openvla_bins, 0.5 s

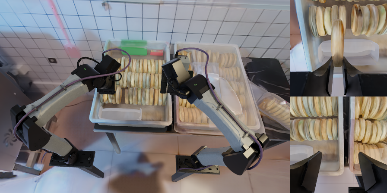R 128 -40 785, 3 -26 97, 100 6 -1, 73. L -168 -25 842, 3 -1 100, 100 6 -3, 16. Camera 922, 2 -51 -86

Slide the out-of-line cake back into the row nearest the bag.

167 129 113 128 128 129 240 155 132 128 128 129 128 40
